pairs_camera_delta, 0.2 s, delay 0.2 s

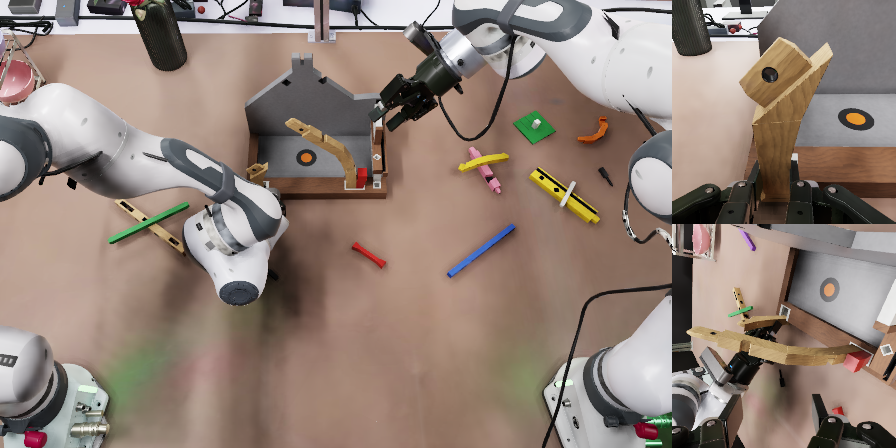R 95 -207 1103, -71 55 44, 59 11 80, 61. L -176 -71 1252, -1 -56 83, 100 0 2, 24. Camera 1147, 1 -45 -89

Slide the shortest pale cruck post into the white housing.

R: position x=+0 y=+0 z=+0 grip=-1 | L: position x=+0 y=-4 z=+4 rotation rx=-0.2 ry=-0.1 rz=-0.2 grip=-24
